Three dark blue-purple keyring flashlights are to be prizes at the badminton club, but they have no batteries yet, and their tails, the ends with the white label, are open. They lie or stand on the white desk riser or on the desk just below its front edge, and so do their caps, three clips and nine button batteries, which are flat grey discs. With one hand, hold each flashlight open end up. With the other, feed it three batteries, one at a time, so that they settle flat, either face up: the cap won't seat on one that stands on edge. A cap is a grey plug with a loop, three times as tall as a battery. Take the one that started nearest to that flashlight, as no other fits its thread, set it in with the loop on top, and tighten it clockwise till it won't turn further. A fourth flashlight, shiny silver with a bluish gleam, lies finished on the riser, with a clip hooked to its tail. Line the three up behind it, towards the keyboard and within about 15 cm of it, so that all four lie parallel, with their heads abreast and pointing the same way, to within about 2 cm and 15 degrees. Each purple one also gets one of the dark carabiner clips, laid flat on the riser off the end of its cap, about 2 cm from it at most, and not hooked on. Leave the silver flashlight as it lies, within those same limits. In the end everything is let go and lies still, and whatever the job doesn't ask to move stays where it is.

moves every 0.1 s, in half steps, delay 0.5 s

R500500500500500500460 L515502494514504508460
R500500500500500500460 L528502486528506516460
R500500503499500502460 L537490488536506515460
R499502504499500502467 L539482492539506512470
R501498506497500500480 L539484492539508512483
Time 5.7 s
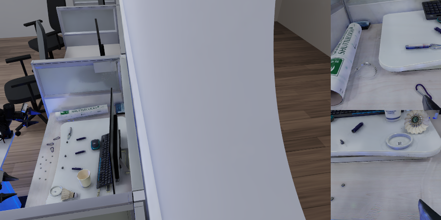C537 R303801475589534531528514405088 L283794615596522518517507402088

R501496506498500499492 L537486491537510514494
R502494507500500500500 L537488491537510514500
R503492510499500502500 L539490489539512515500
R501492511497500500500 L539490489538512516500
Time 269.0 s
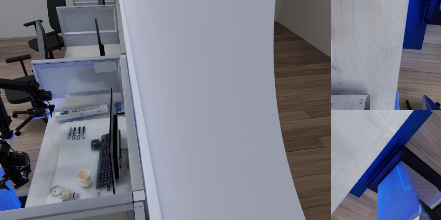C537 R308794472498600501432499426087 L294793611502600499404501473087

L489504504
L493504502
L495504504
L496504502
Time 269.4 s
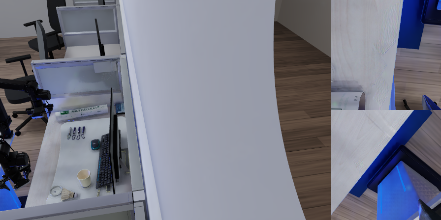C537 R308794472498600501432499426087 L291793612501600499404500471087

L496504502
L496504502
L498504503
L498504503
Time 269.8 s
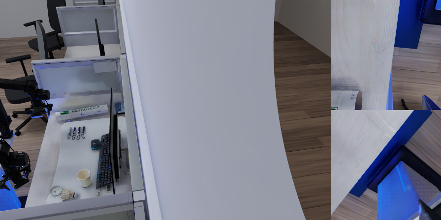C537 R308794472498600501432499426087 L290793612500600499404500471087

hold
hold
hold
hold
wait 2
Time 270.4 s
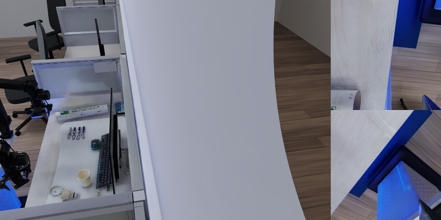C537 R308794472498600501432499426087 L290793612499600499405499470087

hold
hold
hold
hold
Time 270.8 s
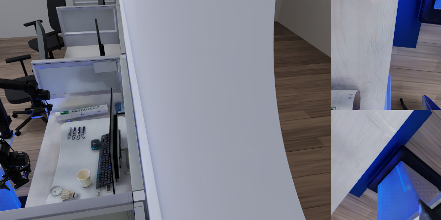C537 R308794472498600501432499426087 L290793613499600500405499470087

hold
hold
hold
hold
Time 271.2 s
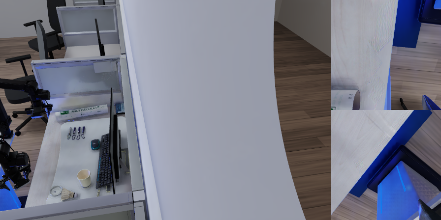C537 R308794472498600501432499426087 L290793613499600500405499470087

hold
hold
hold
hold
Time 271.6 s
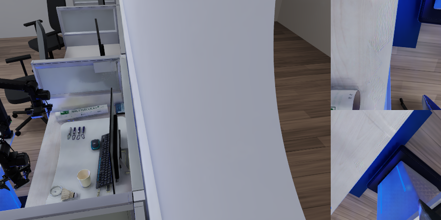C537 R308794472498600501432499426087 L290793613499600500405499470087

done
